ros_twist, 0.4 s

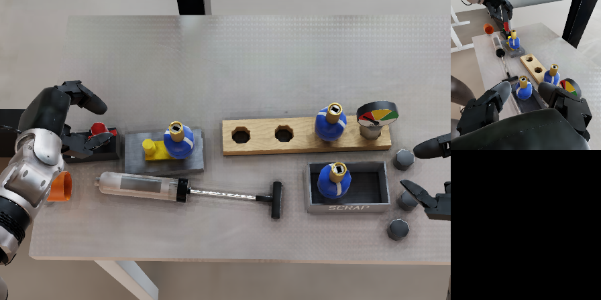R 270 -219 185, 39 82 -42, 90 -43 -1, 37, tips -13 59 130, -14 105 127, -47 42 59. L 370 209 109, 19 -66 -72, 96 28 0, 34, tips 8 63 125, 9 105 132, 45 42 56. Camera 8 -4 865, 39 4 -92, 2 -100 -3

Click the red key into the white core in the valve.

right_twist: {linear: {x: 0.000, y: 0.000, z: 0.000}, angular: {x: 0.00, y: 0.00, z: 0.00}}
right_gripper: {position: 0.042}
right_thumb: {thumb_x: 0.000, thumb_y: 0.000, thumb_z: 0.000}
right_index: {index_x: 0.000, index_y: 0.000, index_z: 0.000}
right_middle: {middle_x: 0.000, middle_y: 0.000, middle_z: 0.000}
left_twist: {linear: {x: -0.001, y: 0.012, z: -0.019}, angular: {x: -0.13, y: -0.03, z: 0.02}}
left_gripper: {position: 0.042}
left_thumb: {thumb_x: 0.000, thumb_y: 0.000, thumb_z: 0.000}
left_index: {index_x: 0.000, index_y: 0.000, index_z: 0.000}
left_middle: {middle_x: 0.000, middle_y: 0.000, middle_z: 0.000}
